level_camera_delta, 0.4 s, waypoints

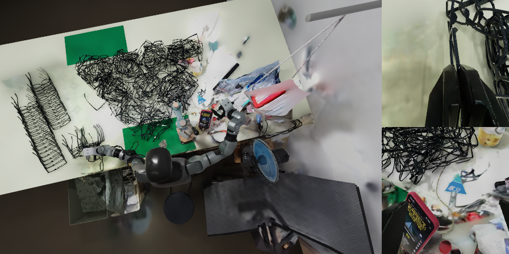R 161 867 268, -54 59 59, 75 3 66, 82. L -701 1074 -14, -87 48 -16, -17 2 99, 3. Camera 1133, 0 99 16, 100 0 0

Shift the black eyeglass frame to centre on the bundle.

R500500500 L503496504498500502497
